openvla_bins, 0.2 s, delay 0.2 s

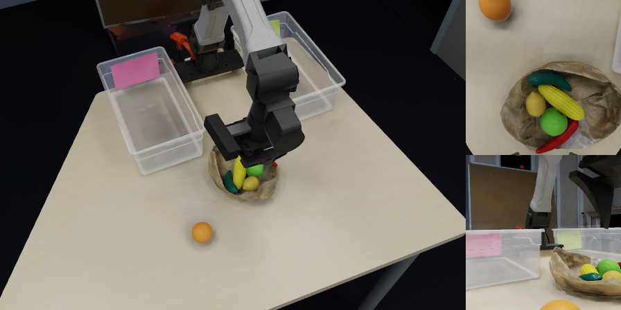R 65 -5 953, -22 59 78, -48 -76 44, 53. Camera 880, 0 -59 -81

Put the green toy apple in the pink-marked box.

128 128 128 128 129 128 183
